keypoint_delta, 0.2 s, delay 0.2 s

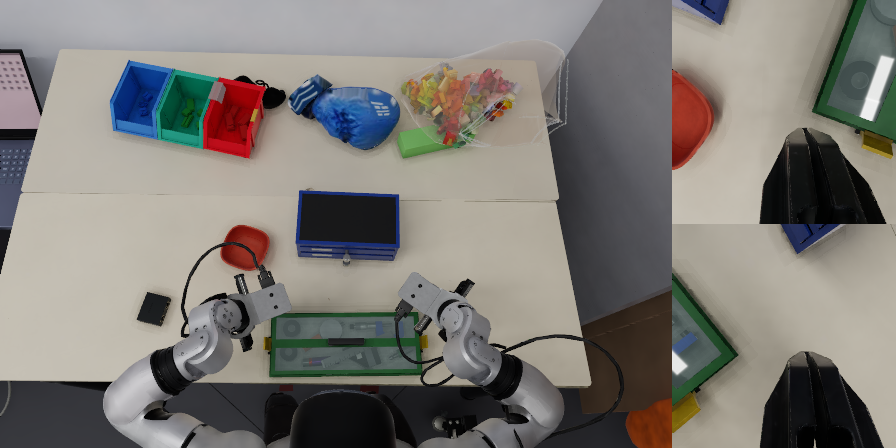R 184 895 228, -16 82 55, 55 -39 74, 0. L -115 895 201, 33 88 34, 34 23 -91, 0. Camera 1018, 2 93 37, 100 -2 0

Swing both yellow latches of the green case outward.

R480490502521525447513529453 L520493501447521449455526452
